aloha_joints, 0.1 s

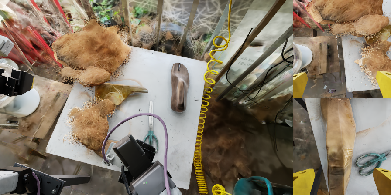R joints 56 89 64 -45 -2 -29, 185 -19 110, 16 31 -94, 99 -9 13, 79. L joints 12 77 97 -81 6 10, 282 352 308, 49 0 -87, 0 -100 0, 94. Camera 158 -73 762, 36 12 -93, 31 -95 0
[0.214, 1.348, 1.699, -1.420, 0.109, 0.183, 1.00, 0.985, 1.553, 1.118, -0.783, -0.040, -0.505, 0.83]

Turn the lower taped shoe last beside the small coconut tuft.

[0.214, 1.348, 1.699, -1.420, 0.109, 0.183, 1.00, 1.009, 1.587, 1.149, -0.776, -0.057, -0.531, 0.83]
